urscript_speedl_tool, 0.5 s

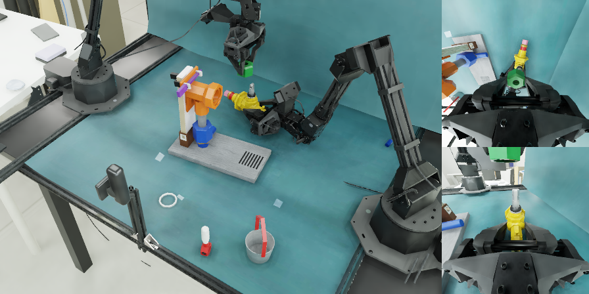R 92 765 984, -69 11 71, 72 1 70, 40. L 65 627 991, 1 100 -3, 53 2 85, 41. Camera 796, 0 69 73, 100 0 0

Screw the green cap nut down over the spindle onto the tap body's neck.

speedl(in_tool([0.000, 0.000, 0.000, 0.00, 0.00, 0.00]), a=5) # right
rq_move(255) # right
speedl(in_tool([-0.015, 0.014, 0.024, 0.00, 0.00, -0.08]), a=5) # left
rq_move(127) # left
